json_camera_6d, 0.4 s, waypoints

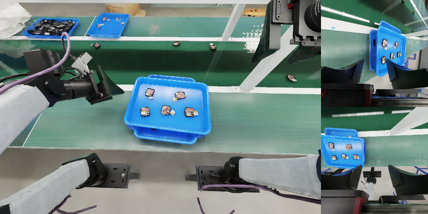R 288 -126 311, 2 2 100, 100 5 -2, 87. L -179 -52 476, 53 -25 81, 78 -22 -58, 75. Camera 525, -1 -49 -87
{"right": {"position": [0.288, -0.126, 0.311], "rotation": [0.053, -0.998, 0.015, 0.998, 0.053, -0.019], "gripper": 0.087}, "left": {"position": [-0.179, -0.052, 0.476], "rotation": [-0.324, -0.943, -0.076, 0.783, -0.222, -0.580], "gripper": 0.075}}

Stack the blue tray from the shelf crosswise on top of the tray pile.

{"right": {"position": [0.288, -0.126, 0.311], "rotation": [0.053, -0.998, 0.015, 0.998, 0.053, -0.019], "gripper": 0.087}, "left": {"position": [-0.217, -0.045, 0.450], "rotation": [-0.270, -0.962, -0.045, 0.799, -0.198, -0.567], "gripper": 0.087}}
